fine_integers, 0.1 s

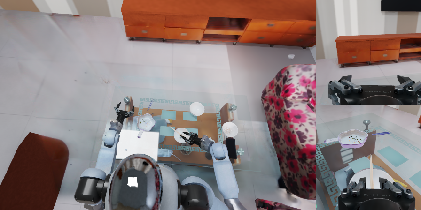R 361 -223 86, 44 65 -61, 83 -56 0, 30. L 540 198 166, 96 -17 -24, -17 -98 -1, 103. Camera 46 -43 1226, 43 1 -90, 8 -100 2
36120,-22272,8589,-22105,-11701,-10834,3031,54039,19849,16607,23862,-2139,18692,10340

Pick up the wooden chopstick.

36451,-21912,8103,-21815,-12061,-10686,2961,54039,19849,16607,23862,-2139,18692,10340
